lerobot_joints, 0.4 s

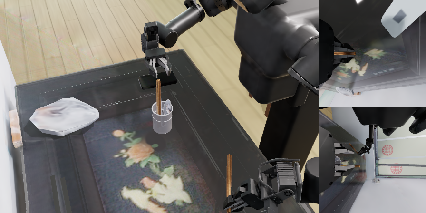R joints 22 -55 3 -112 -48 -11 66, 302 -180 230, 9 100 -2, 100 -9 -2, 41. L joints 49 22 28 -126 116 36 40, 256 316 44, 58 -28 -76, 65 -39 65, 10. Camera 666 810 1033, -25 -69 -68, -94 34 0
{"right_j1.pos": 22.2, "right_j2.pos": -54.6, "right_j3.pos": 2.7, "right_j4.pos": -111.7, "right_j5.pos": -47.6, "right_j6.pos": -10.7, "right_j7.pos": 65.7, "right_grip.pos": 38, "left_j1.pos": 49.3, "left_j2.pos": 21.9, "left_j3.pos": 27.8, "left_j4.pos": -126.3, "left_j5.pos": 116.3, "left_j6.pos": 36.0, "left_j7.pos": 39.8, "left_grip.pos": 9}

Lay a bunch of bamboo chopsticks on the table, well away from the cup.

{"right_j1.pos": -2.7, "right_j2.pos": -47.6, "right_j3.pos": 16.2, "right_j4.pos": -95.1, "right_j5.pos": -46.3, "right_j6.pos": -7.5, "right_j7.pos": 83.2, "right_grip.pos": 38, "left_j1.pos": 48.2, "left_j2.pos": 21.6, "left_j3.pos": 25.9, "left_j4.pos": -123.5, "left_j5.pos": 113.3, "left_j6.pos": 36.1, "left_j7.pos": 37.2, "left_grip.pos": 22}
